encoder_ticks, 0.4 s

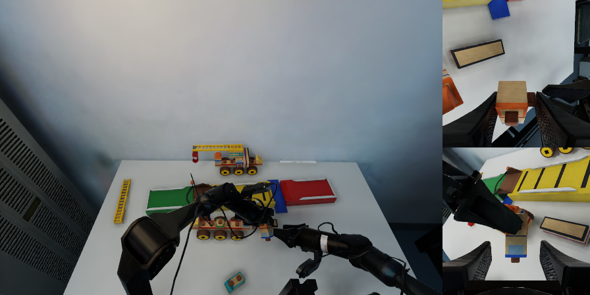R joints 14 61 -18 -89 -36 -75, 206 -105 156, 46 73 -50, 46 -68 -57, 55. L joints -39 100 -68 -49 45 4, 244 -56 141, -2 -64 -77, -21 -75 63, 42. Camera -112 80 872, 70 2 -72, 1 -100 -1
2208,2745,1842,1032,1634,1193,55,1604,3184,1275,1485,2554,2090,42

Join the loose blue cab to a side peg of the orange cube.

2213,2753,1843,1049,1629,1176,55,1604,3179,1268,1485,2544,2092,0
